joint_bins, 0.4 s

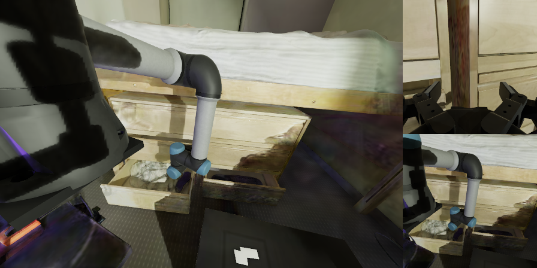R joints -189 10 87 -98 88 181, 637 49 -687, 99 -11 2, -11 -99 -1, 85. Camera -62 -218 -172, 82 31 -48, 39 -92 7

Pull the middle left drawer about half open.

128 111 140 157 114 118 255
